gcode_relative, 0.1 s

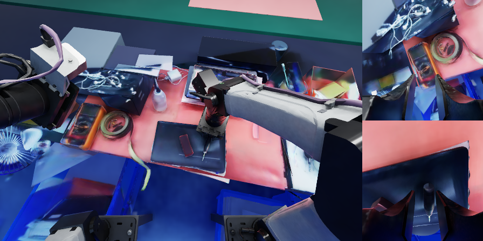R 286 -97 31, 20 -8 -98, -38 -92 0, 31. L 275 254 256, 75 -15 -64, -51 -75 -42, 30. Camera 61 -2 558, 47 0 -88, 0 -100 0

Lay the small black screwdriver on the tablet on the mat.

T1 G91 G1 X-0.2 Y-0.7 Z10.3 A0.0 B0.0 C0.0 S32.6
T2 G91 G1 X0.0 Y0.0 Z0.0 A0.0 B0.0 C0.0 S29.1
